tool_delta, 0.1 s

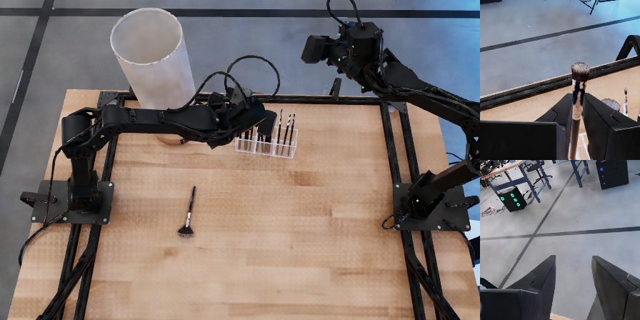R 206 724 682, -44 32 84, 87 38 31, 25. L 34 830 551, 37 53 76, 91 -6 -40, 7. Camera 1025, 1 91 42, 100 -1 0

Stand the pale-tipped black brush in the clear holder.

R500500500500500500501 L489501505500500499493
